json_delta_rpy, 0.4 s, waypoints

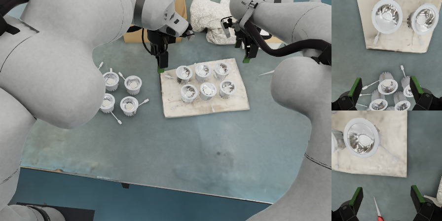R 709 -307 75, -20 -3 -98, 94 26 -20, 85. L 580 25 127, -16 -2 -99, -92 -35 15, 86. Camera 4 -1 888, 46 -3 -89, 9 -99 7

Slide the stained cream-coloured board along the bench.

{"right": {"position": {"x": 4.9, "y": 12.5, "z": -60.0}, "rotation": {"roll": -1.3, "pitch": -0.7, "yaw": 1.8}}, "left": {"position": {"x": 22.5, "y": -28.2, "z": -106.0}, "rotation": {"roll": -2.5, "pitch": 1.2, "yaw": -1.3}}}
